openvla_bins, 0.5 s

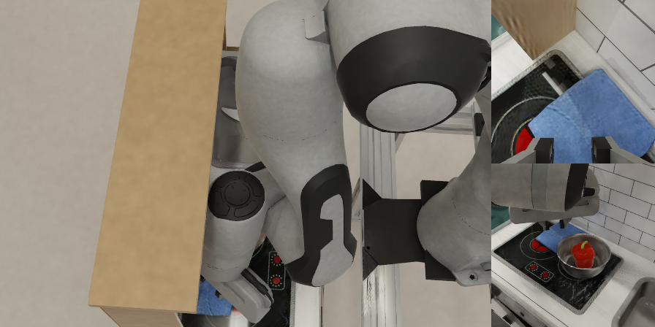R -53 194 989, -15 55 82, -72 -63 29, 28. Camera 1033, 0 -42 -91

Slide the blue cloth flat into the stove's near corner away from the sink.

127 138 147 128 128 128 91
